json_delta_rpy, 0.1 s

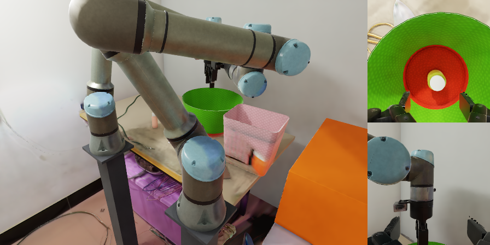R 409 -65 461, 71 70 0, 70 -71 1, 87. L 553 114 278, 0 0 -100, 61 80 0, 68. Camera -395 -537 670, 66 58 -48, 66 -75 0

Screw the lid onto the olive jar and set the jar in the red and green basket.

{"left": {"position": {"x": 0.5, "y": 0.4, "z": -2.7}}}
